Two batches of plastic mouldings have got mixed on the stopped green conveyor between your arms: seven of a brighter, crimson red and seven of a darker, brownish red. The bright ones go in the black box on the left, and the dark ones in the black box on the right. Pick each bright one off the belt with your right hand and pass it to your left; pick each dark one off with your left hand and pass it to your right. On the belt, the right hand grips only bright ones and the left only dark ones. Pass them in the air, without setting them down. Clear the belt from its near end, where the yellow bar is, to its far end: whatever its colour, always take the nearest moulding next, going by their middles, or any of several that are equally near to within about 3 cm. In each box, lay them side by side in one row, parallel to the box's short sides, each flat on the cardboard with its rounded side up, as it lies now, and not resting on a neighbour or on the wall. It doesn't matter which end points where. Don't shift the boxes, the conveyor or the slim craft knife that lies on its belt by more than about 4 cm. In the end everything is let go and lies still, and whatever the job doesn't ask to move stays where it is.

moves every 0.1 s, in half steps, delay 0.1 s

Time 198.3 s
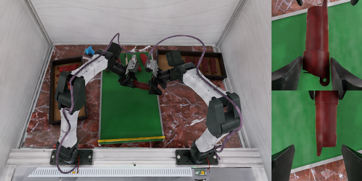C559 R518704378425565513520504598074 L501707386584550479477498403041

R487522525506504499500 L503490502
R493518520504504498500 L503490502
R495518514 L503490502
R497520510 L502490504
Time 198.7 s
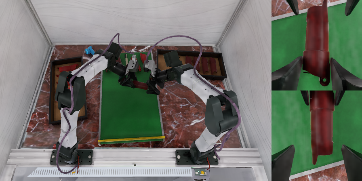C559 R517705380424563515521502598074 L501707386584550479477498403041

R497520510 L504490505
R497520510 L503490502
R499520509 L503490502
R497520510 L503490502
R497520510 L503490502
R497518510 L503490502
R499518509 L503490502
R499518509 L503492502
R499518509 L503492502
R499518509 L503492502
R497518510 L502492501
R499518509 L502492501
R499516509 L502492501
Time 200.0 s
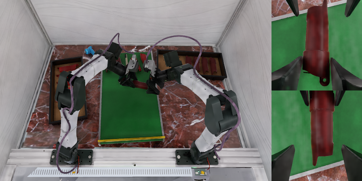C559 R516705380424563515521502598074 L502707386584550480477499403041

R500514507 L502492501
R498512506 L502492501
R498512506 L502492501
R498512506 L502492501
R498512506 L502492501
R498512506 L502492501
R498512506 L502492501
R498512506 L502494501
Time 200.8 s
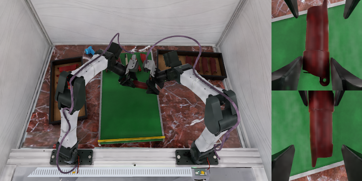C559 R516706380424564515521502598074 L502707386585549479477499403041

R499512504 L500494503
R502510504 L500496503
R502504504 L499496502
R500500503 L499496502
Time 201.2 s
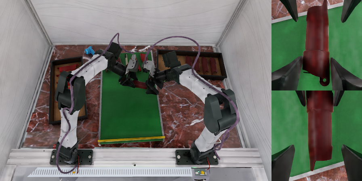C559 R516707381425565516522502598074 L502706386585548479477499403041

L499496502
L499496502
L499498502
R500500503500500500460
R500500503500500500460
R500498503500500500460
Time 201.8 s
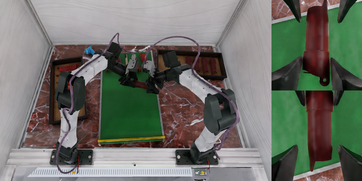C559 R516707381426565516522502597050 L502706386585548479477499403041

R500498497500500500479 L499498504
R500498497500500500480 L499500504
R500498497500500500480 L499498504
L499500504502498501524
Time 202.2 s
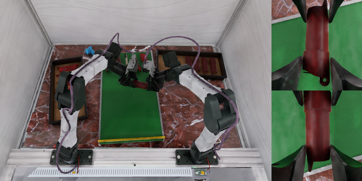C559 R516707381426565516522501597037 L502706386585548479477498403041

L499498504502498501524
L499500504502498501522
hold
L497504500
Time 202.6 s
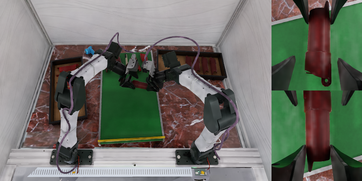C559 R516708381426565516522502597037 L502705386585548480477500403064

L497506500
L497506500
L480504503
L466502505
R514492498 L427492519498492503500
R529488494 L396482528498486503500
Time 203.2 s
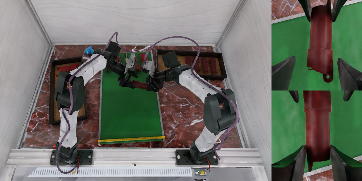C559 R516708381426565516522502597037 L500705387586548481478500402064

R561480512500516500490 L400476539499466502500
R588470529502530501490 L421472544500450500500
R608466559502550501490 L454480543498436499500
R611470575502562501490 L473488557499424502500
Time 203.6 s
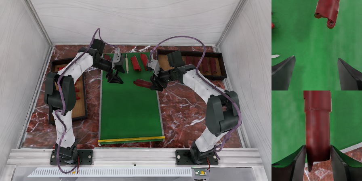C559 R524706383428565522530502595037 L484702392588547496496499400064

R604480588500570500490 L480500579499412504500
R602484598500576500490 L479508594498402506500
R600484607502580501490 L480508599501396506500
R602486615504584501490 L481504602502392504500
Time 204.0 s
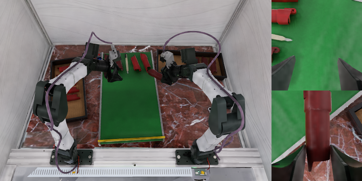C559 R539704394439566543559503580037 L480700398584548527532496405064

R600488624506586499490 L484502597505390504500
R601488630507586500490 L480500596506388502500
R604488632508588499490 L474502594506386502500
R609488633510588500490 L466502591506384502500
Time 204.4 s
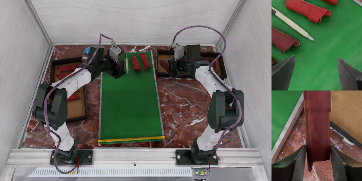C559 R552706407460569561585503552037 L480701407563550559570496428064

R609498629511590498490 L464508590505384504500
R609508626511590498490 L464514590506382505500
R594528605511576498490 L464522590506382505500
R582542589511564498490 L460534580504382505500
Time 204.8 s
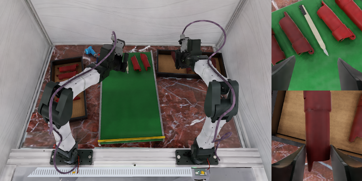C559 R564710423487569571599502516037 L480699416531550581594496466064

R560538561511544498490 L456550564501394508500
R543522546513528499490 L455564549500404510500
R532498538516518499490 L455570524499430512500
R527486532514512498490 L461570509499452512500
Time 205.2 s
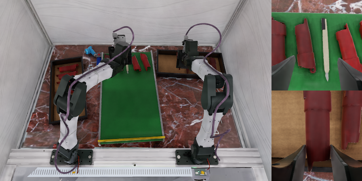C559 R569718429500570571600501498037 L480703426496549587600495507064

R525490523511510498490 L468550499501468513500
R524494518507508497490 L476534500503478512500
R524496518507508497490 L481534499501482513500
R524496515505508496490 L484534498501484513500
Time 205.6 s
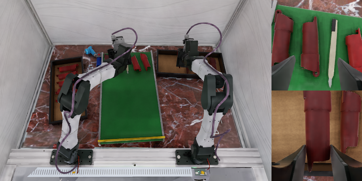C559 R570717430501568573600502497037 L477706427487550586598495518064

R524496515507508497490 L484534498501486513500
R524498515505508496490 L484534498499486514500
R523498516505508496490 L486534499499486514500
R524498515505508496490 L486534499499486514500
R524498515505506496490 L486534499499486514500
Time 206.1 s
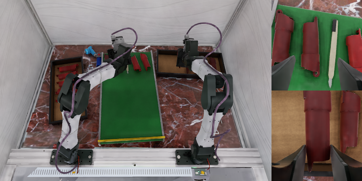C559 R570717431502568574600502496037 L477706427486550586598494519064

R521498515505506496490 L486536499499486514500
R521498515507506497490 L486534499499486514500
R521498515505506496490 L487532498501488513500
R522498514505506496490 L488522499502488511500
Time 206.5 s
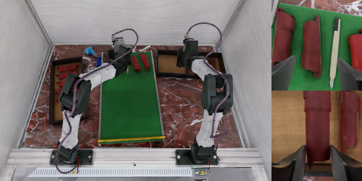C559 R570717431502568574600502496037 L477708427485550585598496520064

R522498514504506498490 L487516501502490511500
R522498514504506498490 L487516501503490510500
R522498514504506498490 L487518501503490510500
R522498514504506498490 L488518499503490510500
R522498514504506498490 L488518499503490510500
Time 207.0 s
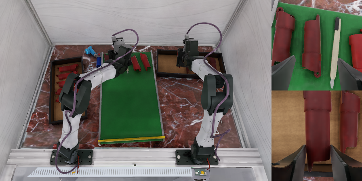C559 R570717431502567574600502496037 L477709427484550585598496520064

R519498514504506498490 L488518499503490510500
R513498512504504498490 L487516501503490510500
R505494511 L487516501503490510500
R500490510 L490516500501490508500
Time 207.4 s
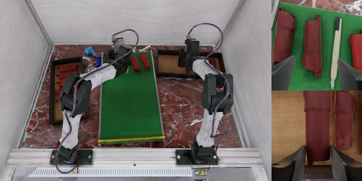C559 R573718431504568574600501494037 L477709427484550585598497521064

R500490510 L490516500501492508500
R500490510 L490516500501492508500
R500490510 L490516500501492508500
R501490508 L490516500501492508500
R500498510501500498490 L486518499498494506494
R501506513497500500490 L481522499496496502494
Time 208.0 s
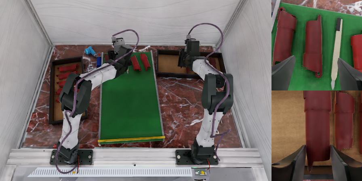C559 R573718431504567574600501494037 L477709427483549585598497521063

R501524513 L481526499
R499536512 L487528498
R499544504 L487534501
R498548506 L489542505
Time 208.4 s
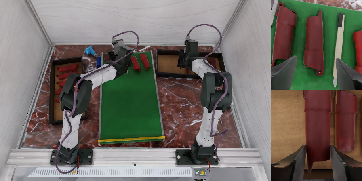C559 R573722432504569572600501494037 L476711425483551584598498521058

R499548502 L488552506
R499544502 L490560507
R499530502 L490558507
R498518503 L490552507
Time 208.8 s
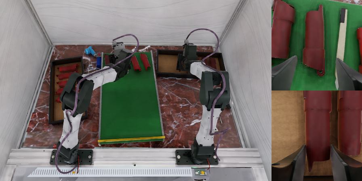C559 R573729432504569572600501494037 L476717425483551584598498521058

R498508503 L490536510
R499506502 L490526510
R498508499 L490518510
R498510496 L488518506
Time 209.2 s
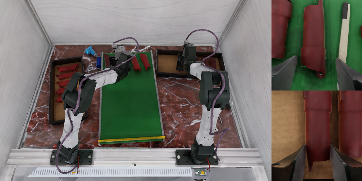C559 R573730433504568573600501494037 L476720425484551584598498520058

R498510496 L486518505
R498510496 L486520505
R500506497 L488520503
R500506497 L488520503
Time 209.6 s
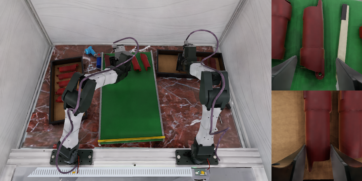C559 R573730433504568573600501494037 L477720426484551585598497520058

R498506499 L486520502
R498506499 L486520502
R500506497 L486520502
R500504497 L488520503
R500504497 L486518505
R498504499 L488518503
R498504499 L488514503
R500504497 L486512505
R498504499 L488512503
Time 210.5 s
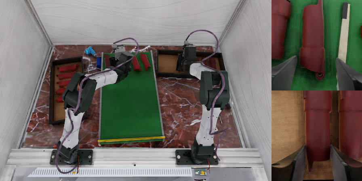C559 R573730433504568573600501494037 L477721426484551585598497521058

R498504499 L488512503
R500504497 L488512503
R500504497 L486512502
R500504497 L486512502
R498504499 L486510502
R500504497 L488508503
R500504497 L488508503
R498504499 L488506503
L488506503
L488506503
L490508507499498502490
L491508509499498502490
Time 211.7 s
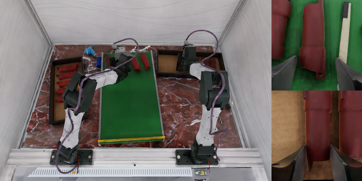C559 R573731433504568573600501494037 L476722425483551584598497521057

R498502499500500500514 L491506509500498500461
R498502499500500500509 L497500508500498500468
R498500499500500500508 L501496506500500500476
L499496504500500500476
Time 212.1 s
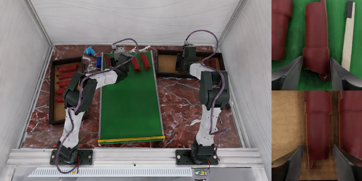C559 R573731433504568573600501494046 L475723426483552584598498521041

R498502496 L499496504500500500476
R498502496 L499496504
R500502497 L498480506
R500502497 L498466506
R500502497 L500426500500506500490
R500502497 L502386497501512498490
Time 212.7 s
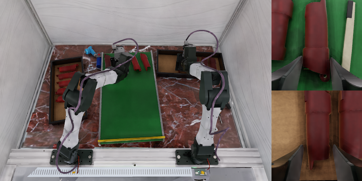C559 R573731433504568573600501494046 L475723426483552583598498521041

R498502496 L512376479503538500490
R500502497 L523368465507560497490
R500488497 L532388452508580499490
R500472497 L540420445508590499490
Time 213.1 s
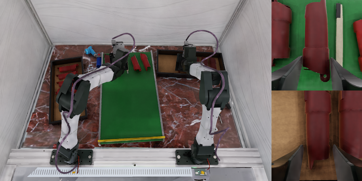C559 R573731433504568573600501494046 L476712423496554584600498506041

R496428495 L549450446507596500490
R496384492500496500500 L555462444507598500490
R474352471503476500528 L558458443510600497490
R452328450509456501528 L561450440514602495490
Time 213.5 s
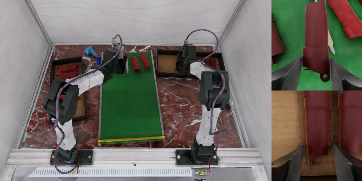C559 R573728432504571571600501494049 L479710415529557577595497467041

R430346422509434501521 L562446439515604493490
R413380405506420499500 L561450433515604493490
R403428388498412499500 L559458425512606494490
R399460380494410498500 L557464418509606494490
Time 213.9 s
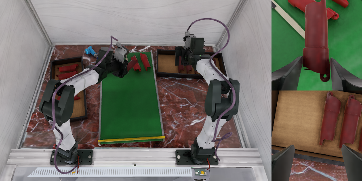C559 R567705424486565575598501517073 L485708408560555558572495431041

R390470376494406498500 L559462419509606491490
R385466375498404499500 L557470421507604493490
R384462374502402501500 L557490415502604494490
R385464375503402502500 L551506406498604496490
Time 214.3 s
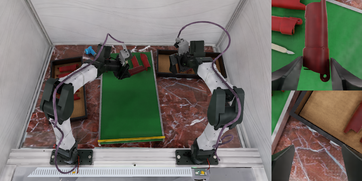C559 R554702410460567562584501554073 L492704401581552528534498406041

R385472372500404503500 L546508405495594496490
R384480370499404504500 L544506406494584495490
R386490371499408504500 L537502411492564494490
R388492375498412506500 L537496418491550491490
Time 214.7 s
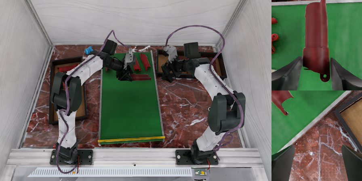C559 R539700396438567541555500583073 L497707396584554497497500400041

R396504398500428507500 L528490431490534490490
R403518420500444507500 L521482451491524491490
R420530450500464507500 L517480463493516490490
R433542469496478505500 L518478468493514490490
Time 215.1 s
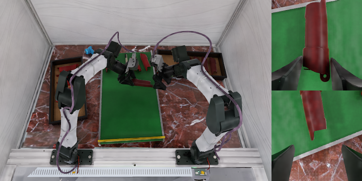C559 R525702384428566520527500596073 L500708390583554485483499401041

R452536485498486506500 L517480470491512491490
R461522492498490506500 L517480470491510491490
R474506491498494506500 L516480472491510491490
R480498490499494504500 L516482472491510491490
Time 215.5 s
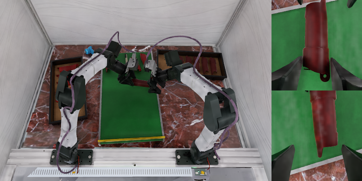C559 R519708383427566516522500598073 L500708390583554484482499402041

R483496485498494503500 L516482472491510491490
R486498482495494504500 L517480473491510491490
R486500482495494504500 L517480473491508491490
R487500481495494504500 L517480473491508491490
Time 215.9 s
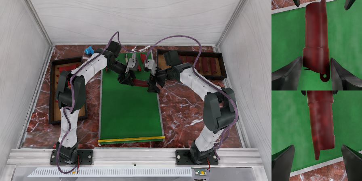C559 R518708384426565517522499598073 L500708390583554484481499402041

R487500481495494504500 L517482473491508491490
R487500481493494503500 L517482473491508491490
R487500481493494503500 L517482473491508491490
R487498481493494503500 L517482473491508491490
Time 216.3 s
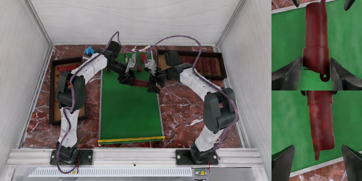C559 R518708384426565517522499598073 L500708390583554484481499402041

R487500481493494503500 L516482475491508491490
R487498481493494503500 L512482477491508491490
R487498481493494503500 L510484480493506493490
R487498481493494503500 L508486486496506495490
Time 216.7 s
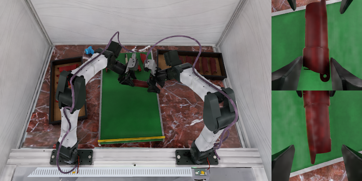C559 R518708384426565517522499598073 L500707388583552481480497402041

R487498481493494503500 L508490489498504496490
R487498481493494503500 L507490490
R488498482494494501500 L507490490
R492498484496494502500 L507490490
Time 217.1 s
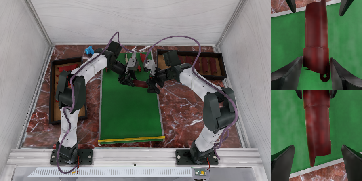C559 R517708383426565516521499598073 L500707388584551481480496402041

R495498489 L507490490
R497496493 L507490490
R497496493 L507490490
R497496493 L506490492
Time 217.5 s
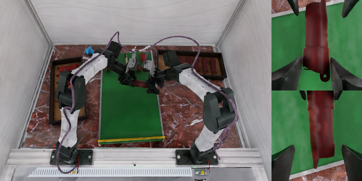C559 R517708382426565515520500598073 L501707388584551481479496402041

R497496493 L502492494
R497496493 L500492497
R499496494 L500494500
R498496496 L500494500
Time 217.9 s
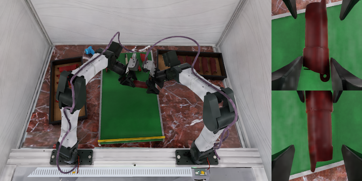C559 R517708382425565514520501598073 L501707387584550479479496402041

L500494500
L500494500
L500494500
R502496504494502498487 L500494500
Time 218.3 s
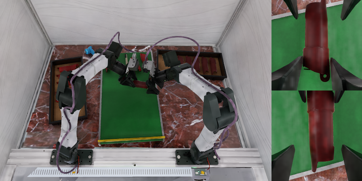C559 R517708381425565514519502598073 L501707387584550479478495402041

R505494511488502496487 L500494500
R505494511488502496460 L500494500
R503496510492502497460 L499494502
R507500500496502499464 L499494502
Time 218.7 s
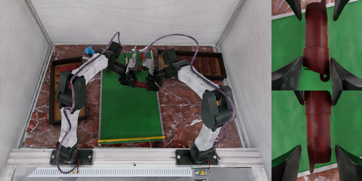C559 R516707383426566511519505598045 L501707386584550479478495402041

R507498497496502499480 L500494503
R507500500497502498480 L500494503
R507500500497502498480 L499494504
R507498500 L499494504503500500525
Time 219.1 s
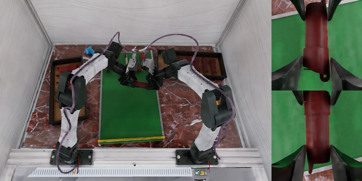C559 R516707382426566511519506598037 L501707386584550479478495403041

R509500501 L499494504503500500524
R509500501 L499496504503500500522
R506498505
R505496506
